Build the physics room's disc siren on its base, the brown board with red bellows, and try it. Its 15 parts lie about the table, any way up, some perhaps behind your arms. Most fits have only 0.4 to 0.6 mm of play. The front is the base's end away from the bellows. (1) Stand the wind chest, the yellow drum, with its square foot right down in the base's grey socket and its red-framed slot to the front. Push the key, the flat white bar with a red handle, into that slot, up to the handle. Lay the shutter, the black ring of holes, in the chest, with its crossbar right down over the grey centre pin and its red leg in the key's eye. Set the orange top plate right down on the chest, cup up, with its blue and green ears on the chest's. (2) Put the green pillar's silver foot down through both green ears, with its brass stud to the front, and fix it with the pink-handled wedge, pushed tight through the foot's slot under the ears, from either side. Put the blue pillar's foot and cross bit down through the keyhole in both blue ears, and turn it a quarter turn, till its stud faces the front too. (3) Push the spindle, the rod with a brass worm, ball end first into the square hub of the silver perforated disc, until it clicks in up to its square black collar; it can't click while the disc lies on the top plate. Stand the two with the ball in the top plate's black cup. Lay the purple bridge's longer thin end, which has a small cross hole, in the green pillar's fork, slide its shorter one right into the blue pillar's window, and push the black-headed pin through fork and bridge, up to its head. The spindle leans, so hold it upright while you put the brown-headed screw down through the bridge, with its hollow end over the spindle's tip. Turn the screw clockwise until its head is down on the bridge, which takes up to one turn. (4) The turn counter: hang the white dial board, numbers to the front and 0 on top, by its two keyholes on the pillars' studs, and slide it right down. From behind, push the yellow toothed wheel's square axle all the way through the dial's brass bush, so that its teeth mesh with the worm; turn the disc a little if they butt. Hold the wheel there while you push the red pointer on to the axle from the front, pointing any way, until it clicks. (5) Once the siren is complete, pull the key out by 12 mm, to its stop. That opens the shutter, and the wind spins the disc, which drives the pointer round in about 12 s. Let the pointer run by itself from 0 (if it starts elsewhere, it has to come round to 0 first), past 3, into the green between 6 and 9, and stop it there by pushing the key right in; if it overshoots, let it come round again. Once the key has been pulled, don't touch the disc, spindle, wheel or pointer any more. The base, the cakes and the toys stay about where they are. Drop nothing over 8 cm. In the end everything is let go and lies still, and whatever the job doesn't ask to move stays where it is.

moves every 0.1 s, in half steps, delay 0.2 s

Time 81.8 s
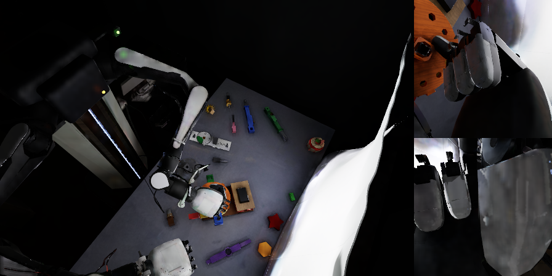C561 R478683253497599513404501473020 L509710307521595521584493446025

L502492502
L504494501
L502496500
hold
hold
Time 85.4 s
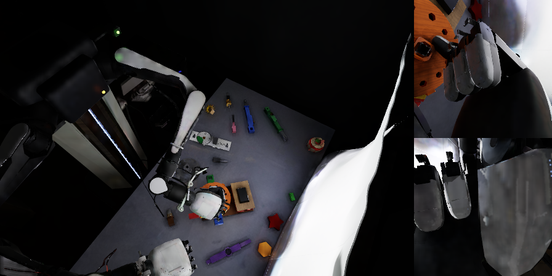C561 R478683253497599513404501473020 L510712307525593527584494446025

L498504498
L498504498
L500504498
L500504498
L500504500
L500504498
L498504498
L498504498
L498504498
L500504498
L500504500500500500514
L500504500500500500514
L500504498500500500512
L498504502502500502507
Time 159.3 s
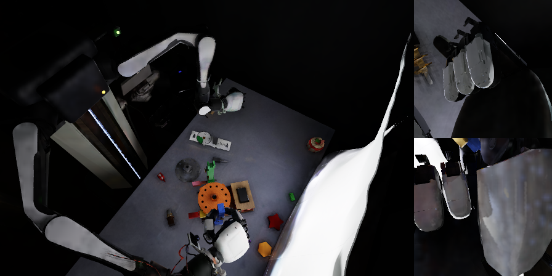C561 R513682286485550585402501482017 L530727436497579561600500504032

R500508500
R500504500
R500502500
hold
hold
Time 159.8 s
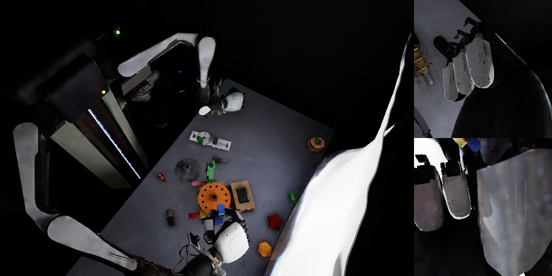C561 R513684286485550585402501482017 L530727436497579561600500504032

R500502500500500502490
R502506502
R500508502498496500490
R498506502498494498490
R500506500500498500490
R500506498502504500490
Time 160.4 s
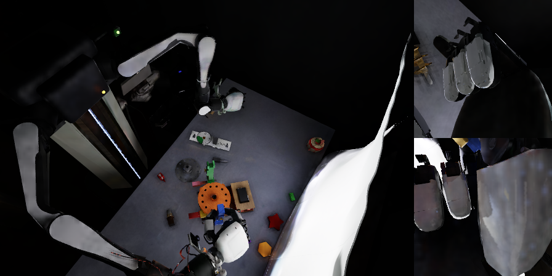C561 R513685286483551584402501480017 L530727436497579561600500504032

R500508498502502500490
R500506500
R502504500
hold
hold
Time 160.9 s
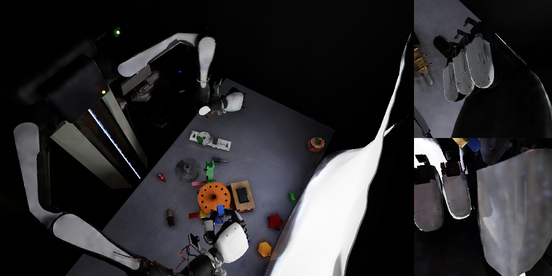C561 R513687286484550585402501481017 L530727436497579561600500504032

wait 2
R500506500
R498510502
R498516502
R500520502
R500516502
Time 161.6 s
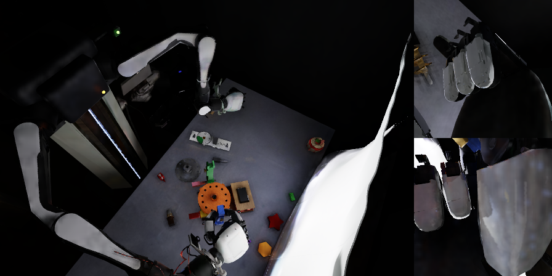C561 R513688286484550585402501481017 L530727436497579561600500504032

R500512502
R500512500
R500512500
R500510502
R500510502
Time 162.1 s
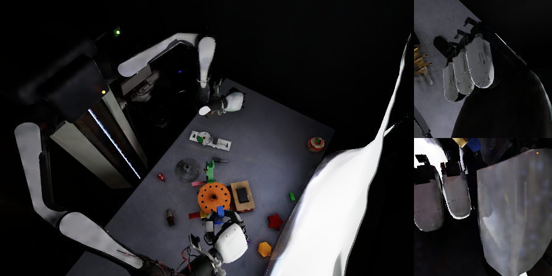C561 R513691286484550585402501481017 L530727436497579561600500504032

R500510500
R500510500
R500506500
hold
hold
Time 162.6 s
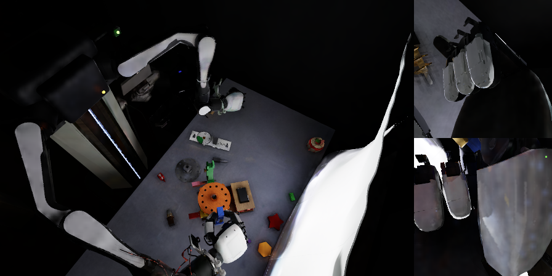C561 R513693286484550585402501481017 L530727436497579561600500504032

hold
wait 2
R500502500498512502490
R500502500500526502490
R496500501500536502490
R494500499500540502490
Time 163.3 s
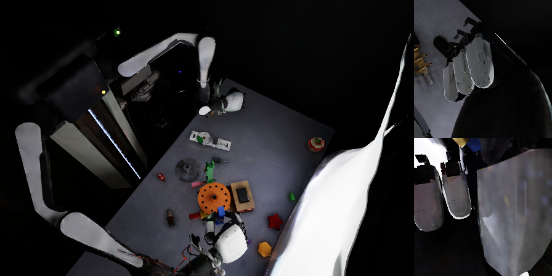C561 R514693286493550587400501492017 L530727436497579561600500504032

R492502498500540502490
R492504498500540502490
R492502500499538504490
R489502504501532506490
R489502504501526504490
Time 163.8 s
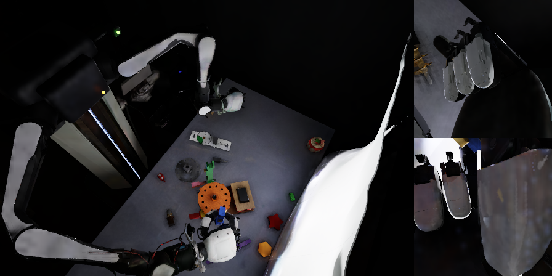C561 R514693286520550584402502522017 L530727436497579561600500504032

R491502504503522503490
R493500505503520503490
R493500505503518503490
R492498506502516502490
R493498505502518500490
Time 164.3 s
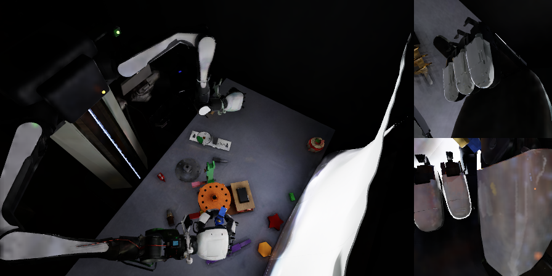C561 R515693285537550578409501542017 L530727436497579561600500504032

R493498505502522500490
R495498505502526500490
R495498505500532500490
R495498505502536498490
R494498507502538498490
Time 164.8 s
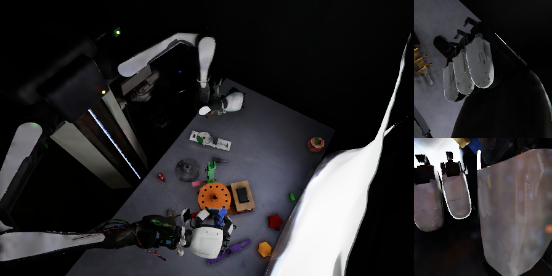C561 R515693285556550566423500564017 L530727436497579561600500504032

R496498509500538498490
R498498510500538500490
R500500510500538500490
R500500510500538498490
R502498511500538498490
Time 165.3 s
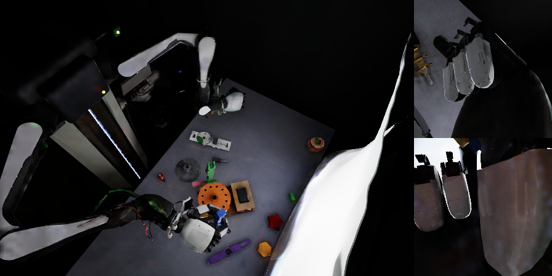C561 R514693284573550546446500584017 L530727436497579561600500504032

R502498511500536500490
R502500511500536500490
R504500511500530500490
R503500513500524500490
R504500511500512500490
